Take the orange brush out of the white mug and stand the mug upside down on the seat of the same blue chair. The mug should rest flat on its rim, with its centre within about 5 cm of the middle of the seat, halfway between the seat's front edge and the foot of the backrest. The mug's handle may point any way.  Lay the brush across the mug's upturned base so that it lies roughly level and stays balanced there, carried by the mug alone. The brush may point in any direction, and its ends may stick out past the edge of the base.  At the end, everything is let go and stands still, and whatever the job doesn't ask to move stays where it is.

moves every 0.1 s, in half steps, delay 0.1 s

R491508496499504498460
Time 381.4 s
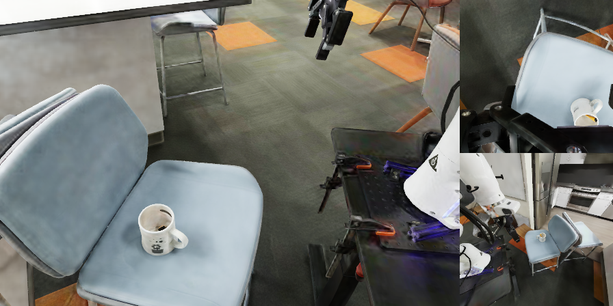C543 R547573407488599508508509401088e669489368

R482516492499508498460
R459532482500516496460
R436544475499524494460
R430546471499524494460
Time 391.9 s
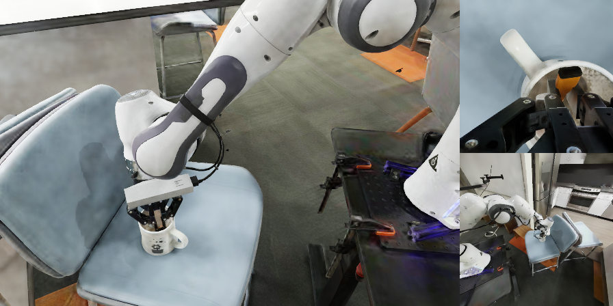C543 R463673360509597476407499464015e553535373

R516366477520506507490
R529342471526510508490
R558360476536512509490
R582388482544516511490
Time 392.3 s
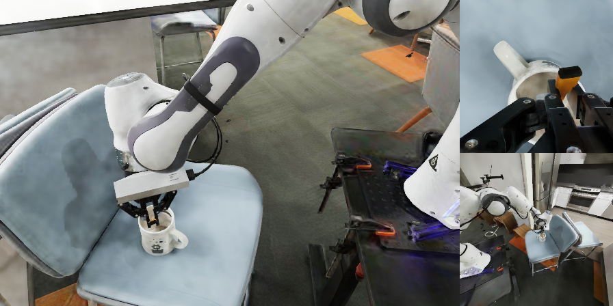C543 R461655356504599486406499465015e558525366

R606440491547516512490
R618480496549518513490
R623506500549518513490
R619516502549518516490
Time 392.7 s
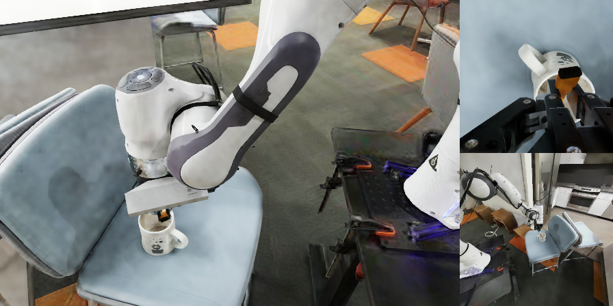C543 R473650354498599511404501471015e567513352

R614516500549516516490
R608514499546516515490
R603518498546516515490
R595528500546516515490
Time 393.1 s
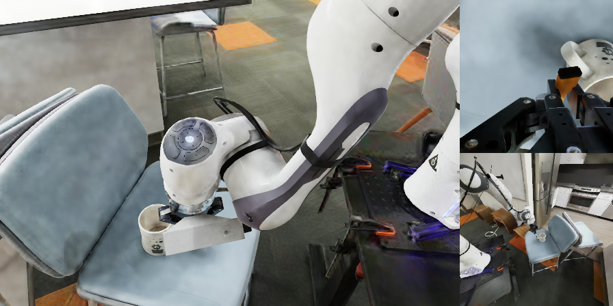C543 R487653353494594534403502478015e574511338

R574554503542512512490
R556578509537512508490
R539588514532510507490
R519596521528508504490
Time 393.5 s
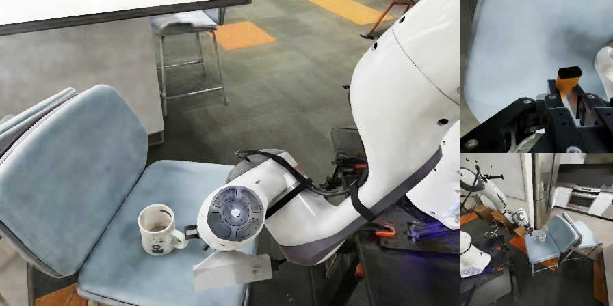C543 R499662351492585552401500484015e581518322

R502594520524506505490
R492590514519506505490
R492572507514506504490
R497564502511506503490
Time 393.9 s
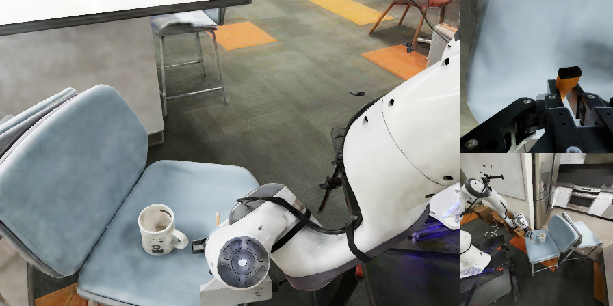C543 R500673354491580560401500485015e579529315

R499556498507506500490
R503550498507506500490
R506544499506506499490
R509540499503506498490
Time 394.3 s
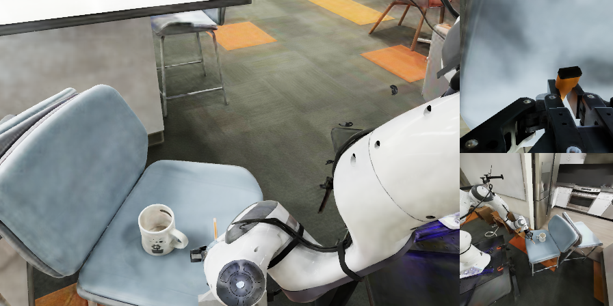C543 R499680354489577563401499485015e578537312

R511534498503508498490
R512526497503508498490
R512524497502508499490
R512526497501508497490
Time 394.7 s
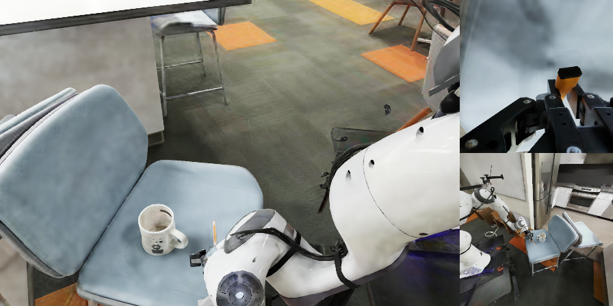C543 R498684354489576564401499484015e577542311

R515528498501508497490
R515526498501508497490
R515522498501508497490
R513516499501508497490
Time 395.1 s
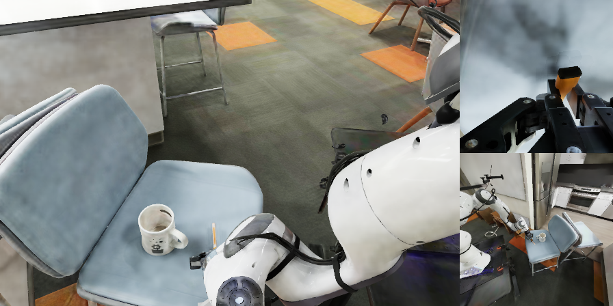C543 R498686354489575565401499484015e577544311

R513512499501508497490
R516510500501508497490
R516510500501508497490
R516510500500508496490
